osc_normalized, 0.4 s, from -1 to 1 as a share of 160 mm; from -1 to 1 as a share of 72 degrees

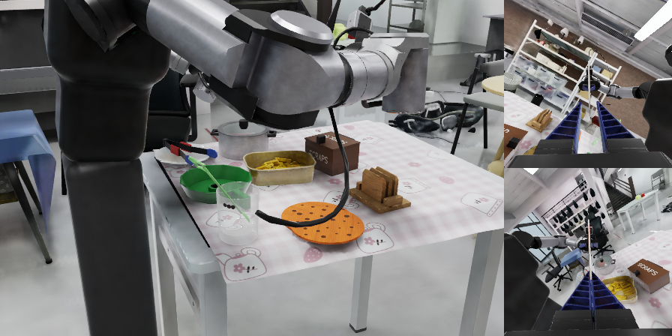R 362 -86 295, -4 100 -7, 87 -1 -49, 3. L 355 104 280, 21 -90 37, -86 1 50, 31. Camera -142 -1011 495, 35 86 -37, 93 -38 -1

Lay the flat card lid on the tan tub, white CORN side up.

[0.000, 0.000, 0.000, 0.000, 0.000, 0.000, 1.00, 0.014, -0.051, 0.023, 0.000, 0.000, 0.000, 0.43]
